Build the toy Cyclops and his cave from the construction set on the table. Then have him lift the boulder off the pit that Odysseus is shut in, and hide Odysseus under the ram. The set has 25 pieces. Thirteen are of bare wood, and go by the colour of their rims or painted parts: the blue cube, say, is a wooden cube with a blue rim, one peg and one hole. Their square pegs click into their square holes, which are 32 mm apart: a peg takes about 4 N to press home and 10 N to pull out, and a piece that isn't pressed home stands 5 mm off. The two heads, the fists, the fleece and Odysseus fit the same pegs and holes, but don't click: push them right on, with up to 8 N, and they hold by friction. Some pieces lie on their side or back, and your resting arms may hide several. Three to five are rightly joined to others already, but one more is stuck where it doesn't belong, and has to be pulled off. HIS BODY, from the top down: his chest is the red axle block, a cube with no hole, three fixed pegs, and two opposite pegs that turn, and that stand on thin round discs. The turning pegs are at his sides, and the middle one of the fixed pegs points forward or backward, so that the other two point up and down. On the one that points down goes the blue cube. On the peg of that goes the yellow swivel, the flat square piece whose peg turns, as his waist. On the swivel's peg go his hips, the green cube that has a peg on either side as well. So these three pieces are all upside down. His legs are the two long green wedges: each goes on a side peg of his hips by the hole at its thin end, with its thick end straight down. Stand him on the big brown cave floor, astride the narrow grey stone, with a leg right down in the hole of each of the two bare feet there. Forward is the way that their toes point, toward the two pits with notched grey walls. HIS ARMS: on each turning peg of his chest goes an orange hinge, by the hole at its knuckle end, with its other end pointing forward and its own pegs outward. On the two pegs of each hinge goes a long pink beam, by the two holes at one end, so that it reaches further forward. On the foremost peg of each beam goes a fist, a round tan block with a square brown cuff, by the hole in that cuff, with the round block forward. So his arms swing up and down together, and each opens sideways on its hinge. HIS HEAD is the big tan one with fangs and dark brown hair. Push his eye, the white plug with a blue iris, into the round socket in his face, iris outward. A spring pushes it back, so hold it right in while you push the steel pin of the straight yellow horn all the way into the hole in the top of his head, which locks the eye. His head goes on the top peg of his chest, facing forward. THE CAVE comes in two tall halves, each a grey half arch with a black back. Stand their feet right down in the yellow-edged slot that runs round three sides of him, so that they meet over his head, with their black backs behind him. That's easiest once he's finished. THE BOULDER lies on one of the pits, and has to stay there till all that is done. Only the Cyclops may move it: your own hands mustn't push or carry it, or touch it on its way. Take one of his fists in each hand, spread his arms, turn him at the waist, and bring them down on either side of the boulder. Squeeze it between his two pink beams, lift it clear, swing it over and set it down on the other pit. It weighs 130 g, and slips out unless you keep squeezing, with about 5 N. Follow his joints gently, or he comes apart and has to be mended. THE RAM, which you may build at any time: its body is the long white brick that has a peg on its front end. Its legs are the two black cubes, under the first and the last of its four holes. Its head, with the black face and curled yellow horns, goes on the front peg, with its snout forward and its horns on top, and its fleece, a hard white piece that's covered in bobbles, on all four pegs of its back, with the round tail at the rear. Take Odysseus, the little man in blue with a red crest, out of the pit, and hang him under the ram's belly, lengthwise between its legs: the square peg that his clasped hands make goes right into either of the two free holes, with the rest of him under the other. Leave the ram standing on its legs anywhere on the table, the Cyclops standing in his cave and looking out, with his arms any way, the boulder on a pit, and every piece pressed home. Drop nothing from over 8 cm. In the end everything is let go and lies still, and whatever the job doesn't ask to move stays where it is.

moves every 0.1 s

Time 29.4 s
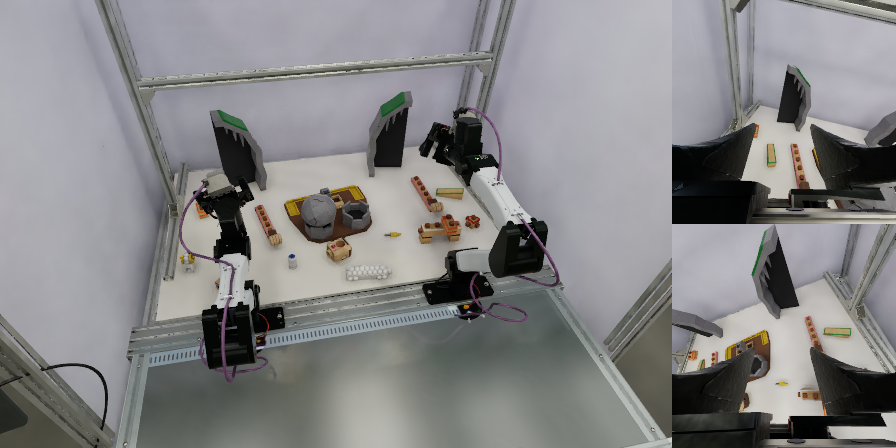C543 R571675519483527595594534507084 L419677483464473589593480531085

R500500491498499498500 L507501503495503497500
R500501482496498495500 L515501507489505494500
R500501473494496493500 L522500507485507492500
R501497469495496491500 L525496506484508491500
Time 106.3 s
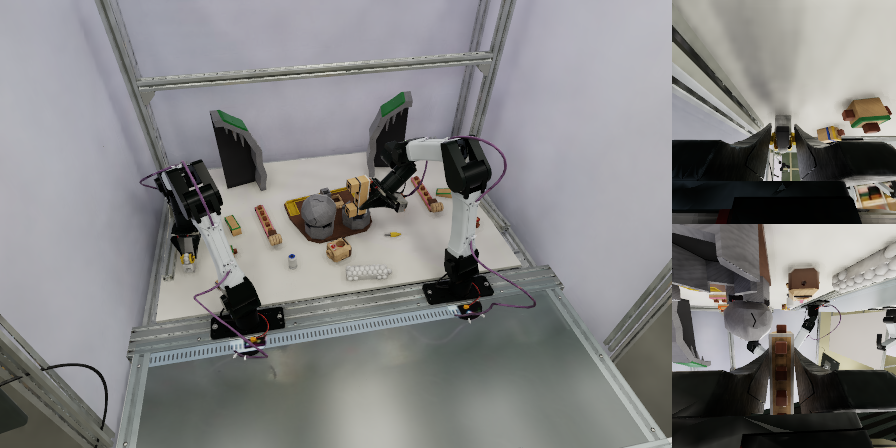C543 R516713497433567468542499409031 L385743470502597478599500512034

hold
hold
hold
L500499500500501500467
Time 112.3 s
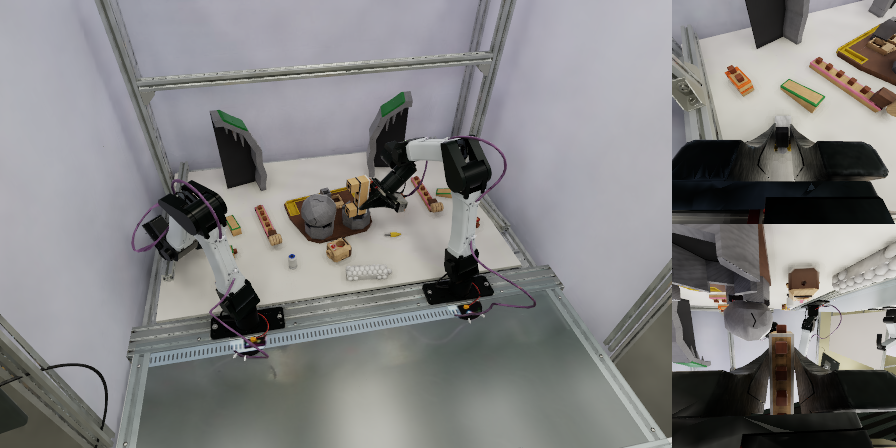C543 R516713497433567468542499409031 L395736496530525592595497469019

L502499500
L502499500
L502502500
L502505500
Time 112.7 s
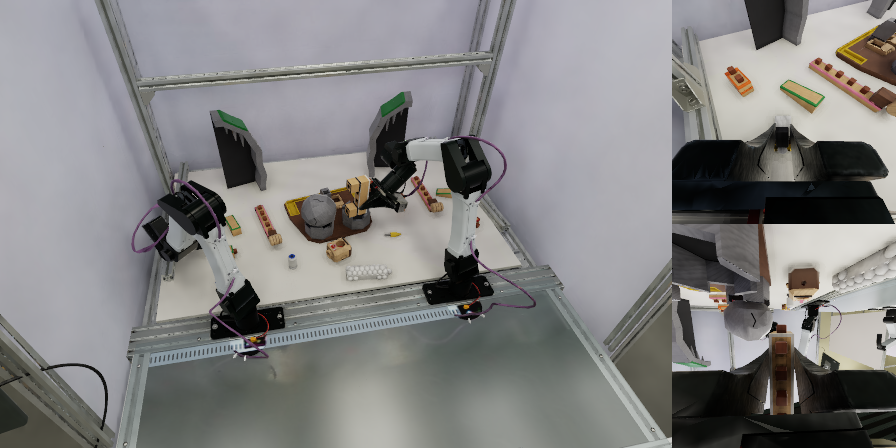C543 R516713497433567468542499409031 L395736496531524592595497469019

L502506500
L502506500
L501506499
L501506499497499499490
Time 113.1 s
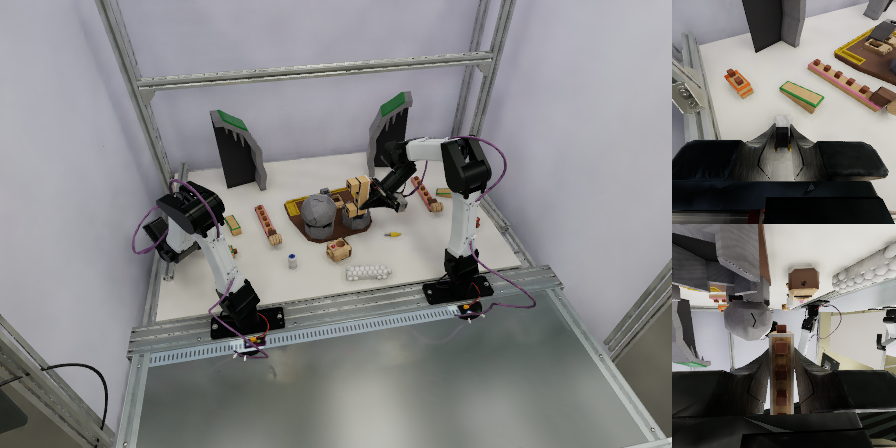C543 R516713497433567468542499409031 L395736496532522592595498467019

L501506499497499499490
L501506499497499499490
L501506499497499499490
L501506499497499499490
L501506499497499499490
L501506499497499498490
L501506499497499498490
L500505499
L500505499
L500505499
L500505499
L501505499
L500505499
L500505499
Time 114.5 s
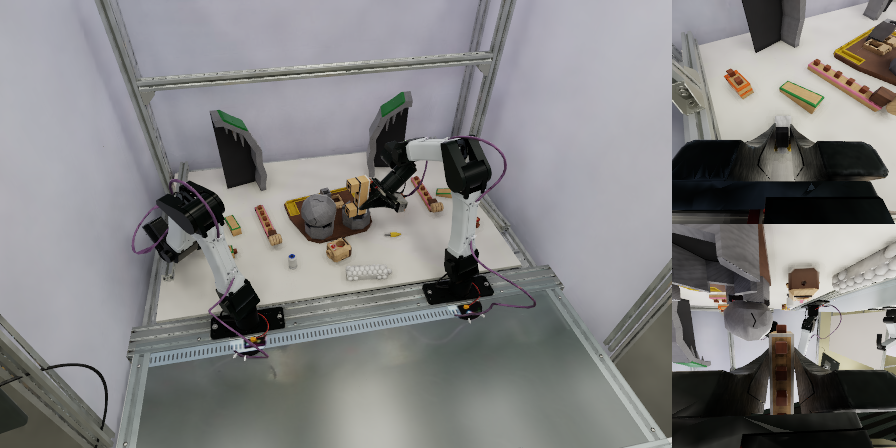C543 R516713497433567468542499409031 L395736496532522592594498467019

L501505499
L500505499
L500505499
L500505499
L500505499
L501505499
L501505499
L500504499
L500505499
L500505499
L500505499
L500504499
L500505499
L500504499
L500505499
L500504499
L500505499
L500504499
L500504499
L500505499
L500505499
L500504499
L500505499498498499518
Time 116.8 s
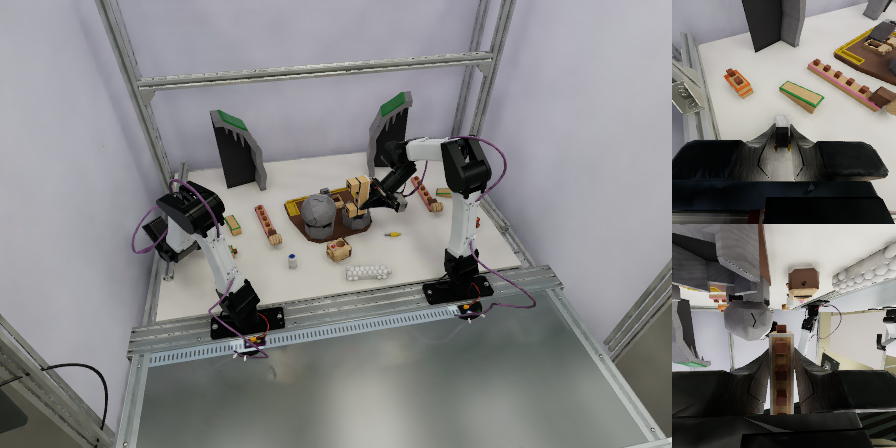C543 R516713497433567468542499409031 L395736496533522592594498467020

L500504499498498499518
L500505499498498499517
hold
L500498501
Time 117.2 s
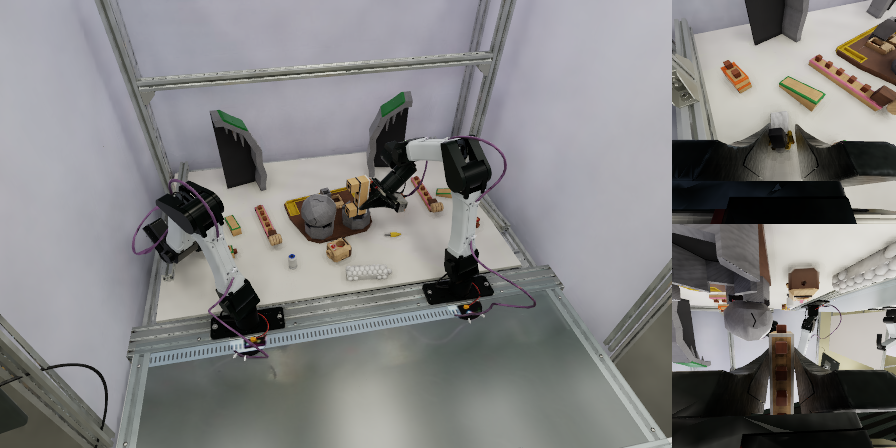C543 R516713497433567468542499409031 L395738495531524592595494469036

L500497501
L500497501
L500497501
L500497501
L500497501
L500497501
L500497501
L500497501
L500497501
L500497501
L500497501
L500497501
L500497501
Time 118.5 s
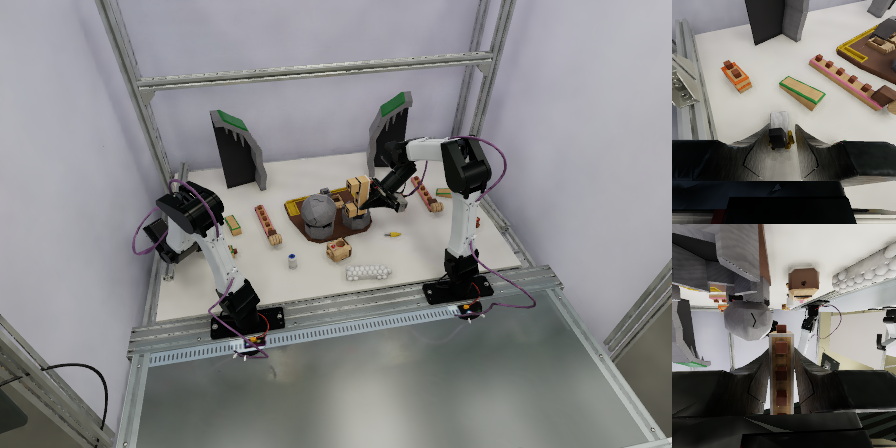C543 R516713497433567468542499409031 L395738495531524592595495469036

L500497501
L500497501
L500497501
L498487498
